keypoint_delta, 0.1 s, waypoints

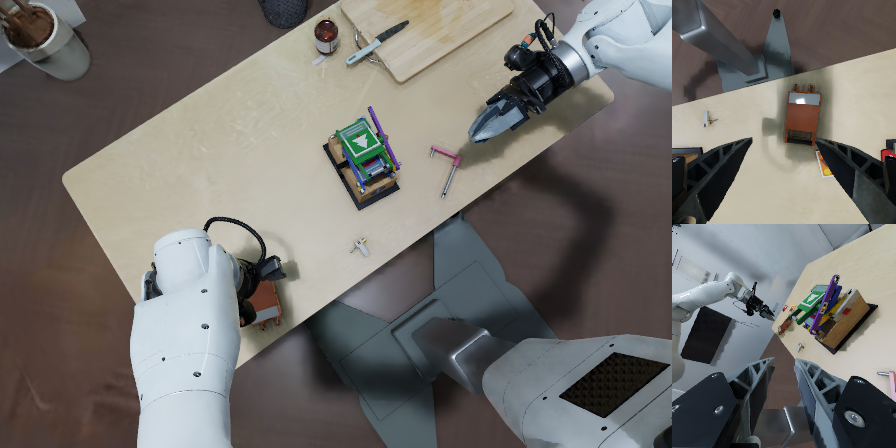R 249 671 272, -76 41 -51, 2 79 62, 23. L -150 786 16, 18 98 -5, -91 15 -38, 78. Camera 903, 0 99 17, 100 0 0

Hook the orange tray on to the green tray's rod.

R500500500501505502501498496 L499509492482494487495506484
